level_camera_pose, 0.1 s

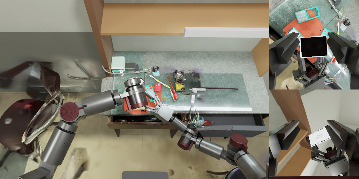R 25 1010 456, -79 -29 54, -51 -18 -84, 52. L -13 951 476, 2 92 38, 64 -30 70, 52. Camera 1183, -2 89 45, 100 2 0
R506753364421471554449482416052 L497738369502592538564470570052

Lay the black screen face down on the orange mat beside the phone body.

R504748365420467549443518420072 L497738369502592538564470570047
